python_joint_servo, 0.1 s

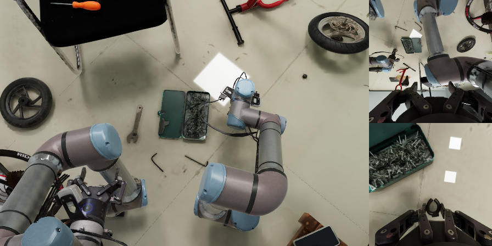R joints 79 -78 122 -133 -90 110, 486 -261 44, -1 0 -100, 87 -50 -1, 43. L joints -73 -114 62 15 -82 -165, 130 166 623, 80 10 -59, -5 99 11, 88. Camera 113 -105 1439, 20 6 -98, 8 -100 -4
right.servo_j([1.381, -1.369, 2.123, -2.323, -1.563, 1.916])
right.gripper.move(0.043)
left.servo_j([-1.272, -1.992, 1.087, 0.263, -1.436, -2.888])
left.gripper.move(0.088)

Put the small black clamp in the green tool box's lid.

right.servo_j([1.401, -1.407, 2.101, -2.266, -1.562, 1.936])
right.gripper.move(0.003)
